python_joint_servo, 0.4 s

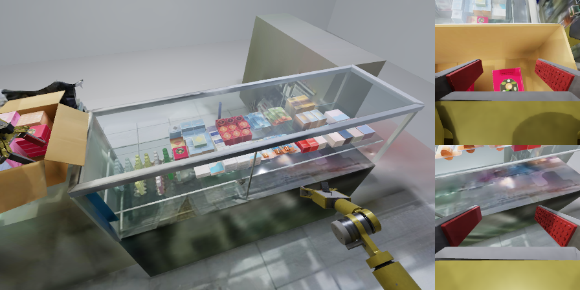R joints -100 91 -106 101 -19 -45 -157, 569 -407 4, 74 1 -67, -1 -100 -3, 83. L joints -154 -59 86 -48 -49 121 80, 516 577 315, 7 -56 -82, -96 -26 9, 83. Torso joints 348. Base. Camera 62 2 798, 70 0 -71, -1 -100 -2
right.servo_j([-1.752, 1.587, -1.853, 1.756, -0.338, -0.788, -2.734])
right.gripper.move(0.083)
left.servo_j([-2.686, -1.034, 1.496, -0.837, -0.849, 2.105, 1.402])
left.gripper.move(0.083)
torso.move(0.348)
base.move(0.000, 0.000, 0.000)

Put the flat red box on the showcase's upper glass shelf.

left.servo_j([-2.666, -1.024, 1.513, -0.844, -0.869, 2.091, 1.399])
